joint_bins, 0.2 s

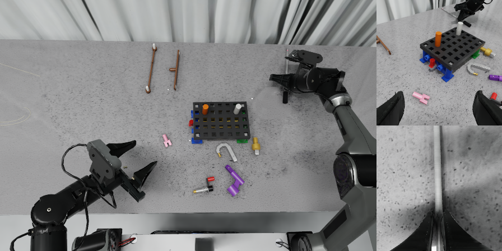R joints -3 116 -92 4 42 7, 508 -283 17, 49 2 -87, -17 -98 -12, 6. L joints 13 43 -34 -64 62 74, 212 167 161, 66 -66 -37, -68 -73 7, 69. Camera 61 52 740, 37 0 -93, 2 -100 0

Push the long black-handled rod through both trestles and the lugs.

129 123 118 133 143 129 0 116 134 123 124 123 100 180
